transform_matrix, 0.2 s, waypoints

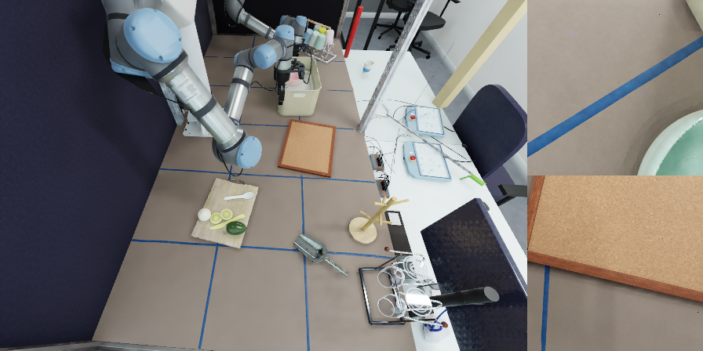R 453 -147 315, 0 -1 -100, 5 -100 1, 74. L 542 585 59, -13 -23 -97, -49 -83 26, 35. Camera 425 -1094 1037, -3 56 -83, 100 6 0
right matrix: 0.999 0.049 -0.001 0.453 0.049 -0.999 -0.005 -0.147 -0.002 0.005 -1.000 0.315; gripper: 0.074
left matrix: 0.860 -0.493 -0.133 0.542 -0.511 -0.830 -0.225 0.585 0.001 0.262 -0.965 0.059; gripper: 0.035

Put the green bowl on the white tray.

right matrix: 0.999 0.049 -0.002 0.453 0.049 -0.999 -0.005 -0.147 -0.002 0.005 -1.000 0.315
left matrix: 0.859 -0.494 -0.132 0.542 -0.512 -0.829 -0.225 0.585 0.002 0.261 -0.965 0.059; gripper: 0.000
